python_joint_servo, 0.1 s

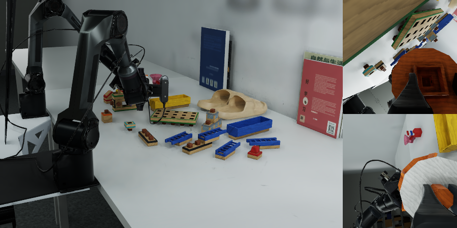R joints 36 111 -43 -28 -57 104, 322 52 121, 45 87 -19, -10 -16 -98, 24. L joints 3 98 -44 -88 59 2, 331 123 117, 31 -85 -42, 75 -5 66, 49. Camera -200 -1169 451, 44 84 -30, 89 -46 1
right.servo_j([0.623, 1.941, -0.756, -0.496, -0.995, 1.811])
right.gripper.move(0.024)
left.servo_j([0.046, 1.713, -0.766, -1.532, 1.037, 0.030])
left.gripper.move(0.049)

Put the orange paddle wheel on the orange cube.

right.servo_j([0.620, 1.938, -0.759, -0.513, -1.011, 1.807])
right.gripper.move(0.000)
left.servo_j([0.045, 1.713, -0.766, -1.532, 1.037, 0.030])
left.gripper.move(0.050)
